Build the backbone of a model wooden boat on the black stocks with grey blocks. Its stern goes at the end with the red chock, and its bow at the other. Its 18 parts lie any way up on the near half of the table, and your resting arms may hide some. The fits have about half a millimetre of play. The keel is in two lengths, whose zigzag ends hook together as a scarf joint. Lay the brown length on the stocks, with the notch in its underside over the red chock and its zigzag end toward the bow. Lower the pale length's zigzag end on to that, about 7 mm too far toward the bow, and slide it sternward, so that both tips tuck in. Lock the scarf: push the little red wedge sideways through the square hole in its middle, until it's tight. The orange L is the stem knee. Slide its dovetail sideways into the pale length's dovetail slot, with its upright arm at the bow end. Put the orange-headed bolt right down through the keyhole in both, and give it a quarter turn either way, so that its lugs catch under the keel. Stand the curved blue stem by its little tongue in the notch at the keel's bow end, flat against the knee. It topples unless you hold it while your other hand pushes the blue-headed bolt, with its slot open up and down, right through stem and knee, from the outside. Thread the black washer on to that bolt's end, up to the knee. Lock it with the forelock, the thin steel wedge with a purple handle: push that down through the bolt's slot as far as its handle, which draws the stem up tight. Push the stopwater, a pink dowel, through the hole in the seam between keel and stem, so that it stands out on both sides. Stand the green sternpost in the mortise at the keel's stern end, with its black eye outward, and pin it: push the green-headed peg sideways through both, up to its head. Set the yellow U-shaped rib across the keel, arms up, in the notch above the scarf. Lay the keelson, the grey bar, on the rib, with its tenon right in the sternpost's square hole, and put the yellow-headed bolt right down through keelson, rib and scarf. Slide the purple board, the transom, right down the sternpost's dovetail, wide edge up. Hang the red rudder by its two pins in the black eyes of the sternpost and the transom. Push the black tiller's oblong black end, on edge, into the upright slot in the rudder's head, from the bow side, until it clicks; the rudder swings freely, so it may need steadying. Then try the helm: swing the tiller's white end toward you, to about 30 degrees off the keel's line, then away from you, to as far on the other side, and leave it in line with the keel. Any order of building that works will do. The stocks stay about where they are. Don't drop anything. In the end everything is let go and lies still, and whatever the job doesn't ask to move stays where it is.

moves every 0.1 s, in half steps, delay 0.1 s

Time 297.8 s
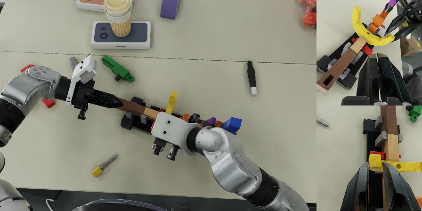C566 R502650302441569541533475591015e557629257 L480638314592538491510455411002e426608275

R500500500500500500508 L494508515504490512505
L493512519504486516500
R507492493 L489520534507482519507
R514482488 L484526543510478525505
R522472483 L479534555510474529508
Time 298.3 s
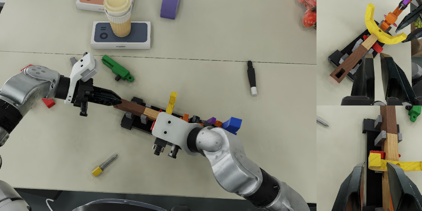C566 R503649302442570542534474590023e557628257 L479641319588548503524461411009e426607275

R521468479 L474540560508472531505
R500458486 L473542564509472533508
R477448493501498504500 L471544565511470533505
R452448505503498506500 L470544563511472533500
R445454510503500506500 L472540558510474531500
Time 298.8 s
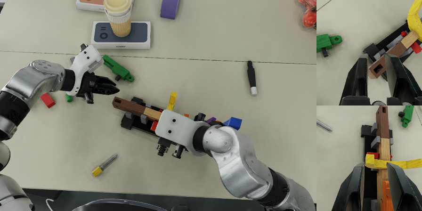C566 R501638301439567543533472590023e556625261 L474649332573565524549475417018e430607278

R453468513503502504500 L478530545507480523500
R462482517502508502500 L477530541507482523500
R464490519502510502500 L481530541507482521500
R463490513501508504500 L483528539507484521500
R480502515500508502500 L486526532504486518500
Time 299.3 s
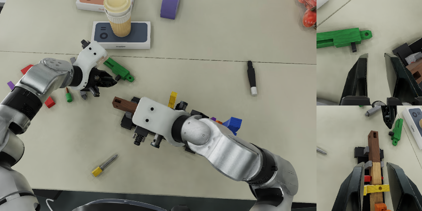C566 R492632306440562550538467586023e550620270 L471656341558573536563487424018e434609281

R492510513498506500500 L487522526504488516500
R498512514500506500500 L489518522504490514500
R498508514e512488500 L490514517504494512500
R498504514e514480502 L494512515504494512500
R491504509 L496514513503496510500
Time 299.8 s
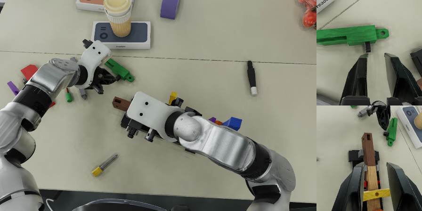C566 R492634310444563554542466584023e549619271 L469660345550576541570493429018e438610283

R484502502 L497510510503496510500
R492500503 L499510510503498508500
R494498501e510482503 L499510508503498508500
R496496499e510482503 L499506506503500508500
R495498497 L499502504503500506500
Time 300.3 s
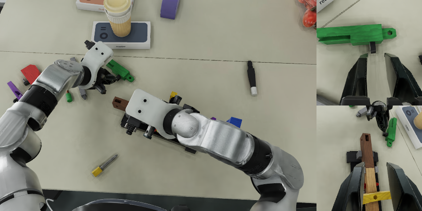C566 R491635311444563554542466584023e551616271 L469662346546577544572496431018e439611284

R493498495
hold
hold
hold
R500496502
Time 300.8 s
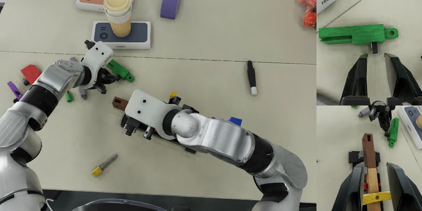C566 R490635310442563552541467585023e552615271 L469663346545578544572497431018e439611284

hold
hold
hold
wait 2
L503506504
L505514507502500500500
